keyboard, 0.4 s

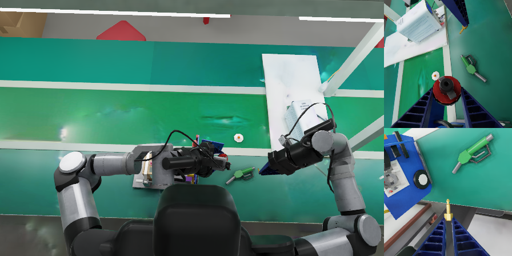R 282 1011 270, -58 81 -6, 79 54 -28, 11. L 121 956 307, 74 63 24, -9 44 -89, 41. Camera 1227, 1 91 41, 100 -1 0

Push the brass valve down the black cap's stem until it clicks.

R> a52 r47 w1 k12 e7 j8 x11 L> x41
